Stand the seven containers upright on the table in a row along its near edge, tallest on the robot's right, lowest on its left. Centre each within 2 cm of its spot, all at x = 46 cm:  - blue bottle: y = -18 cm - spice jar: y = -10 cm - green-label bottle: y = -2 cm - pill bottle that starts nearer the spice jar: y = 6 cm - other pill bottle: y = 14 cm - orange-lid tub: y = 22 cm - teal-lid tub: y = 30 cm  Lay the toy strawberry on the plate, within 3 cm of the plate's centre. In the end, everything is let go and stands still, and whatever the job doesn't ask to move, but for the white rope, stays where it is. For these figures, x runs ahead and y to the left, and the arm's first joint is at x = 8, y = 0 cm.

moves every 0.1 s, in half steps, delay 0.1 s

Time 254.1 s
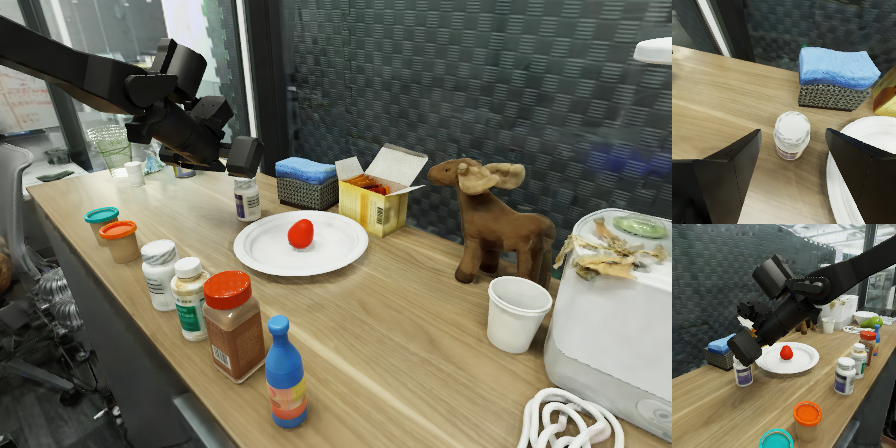C526 R456556412533563571591500458060

R508518516
R508516516
R506512514
R504510510502502500490
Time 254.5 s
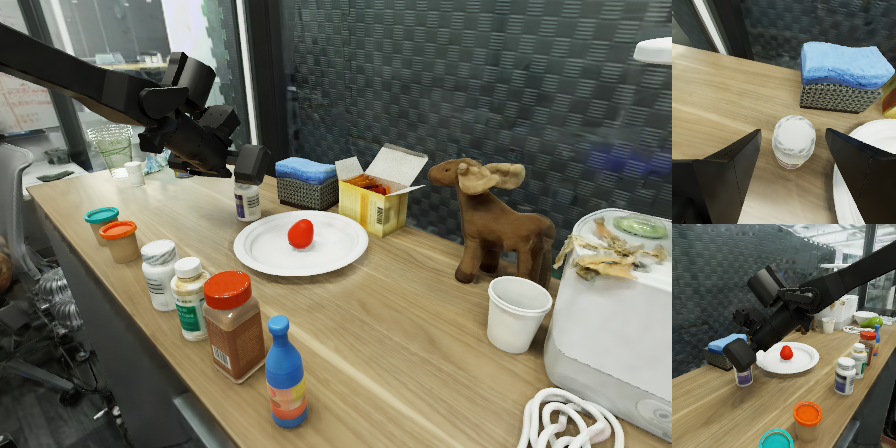C526 R457559414533563571591500458060

R504508508500500500490
R504506506500500500473
R502504502500500500481
R500502500500500500486
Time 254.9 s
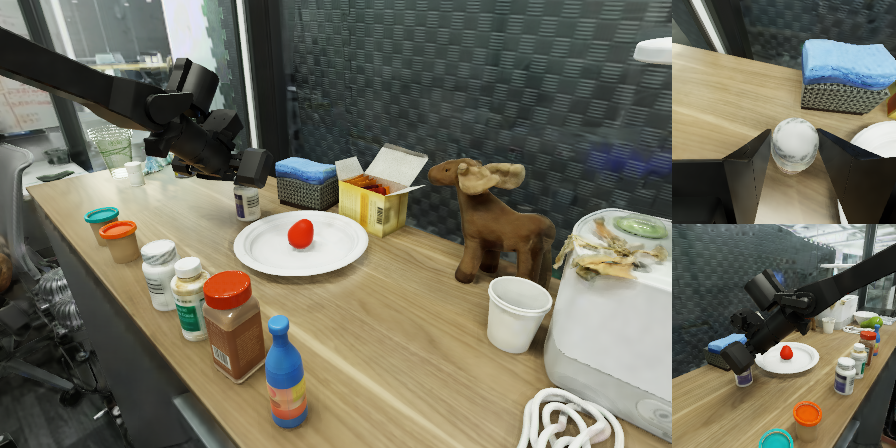C526 R458560416533562571591500458038

R500498500500500500492
R502500498500502500492
R502500498500500500492
R500488498
R496476496
